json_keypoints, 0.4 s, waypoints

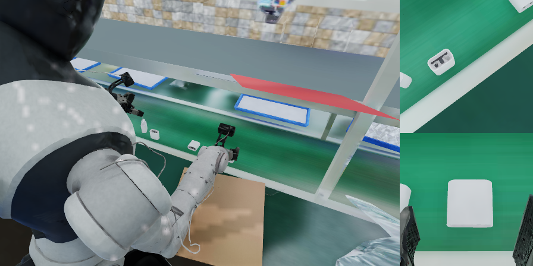R 576 -11 81, 80 30 -52, 36 -93 1, 72. L 359 346 245, 80 -22 -56, -26 -97 1, 120. Camera -59 -474 821, 54 55 -64, 72 -70 0
{"right": {"points": [480.7, -47.4, 143.8, 560.0, 31.3, 80.5, 592.6, -54.2, 81.1]}, "left": {"points": [262.8, 371.7, 311.7, 341.2, 278.0, 245.5, 377.2, 413.5, 244.7]}}

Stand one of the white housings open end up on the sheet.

{"right": {"points": [495.1, -37.9, 106.9, 576.7, 35.4, 40.0, 608.6, -50.6, 48.0]}}
